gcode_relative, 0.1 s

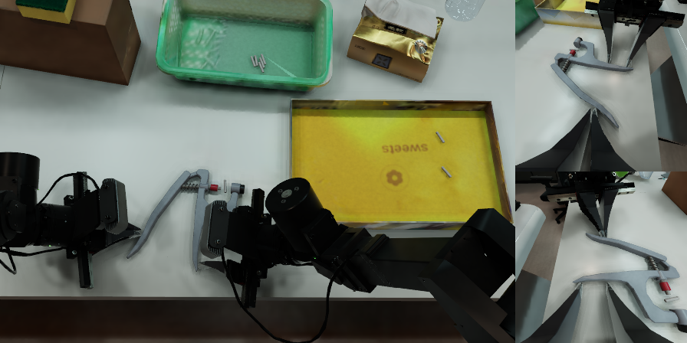R 231 56 12, 9 82 -57, 99 -10 0, 35. L 260 174 12, 13 -77 -63, -99 -16 -1, 0. Camera 3 3 850, 39 -2 -92, 0 -100 2

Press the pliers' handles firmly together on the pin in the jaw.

T1 G91 G1 X0.0 Y0.0 Z0.0 A0.0 B0.0 C0.0 S35.1
T2 G91 G1 X-4.1 Y-8.5 Z0.6 A-0.8 B-0.1 C-2.4 S0.0
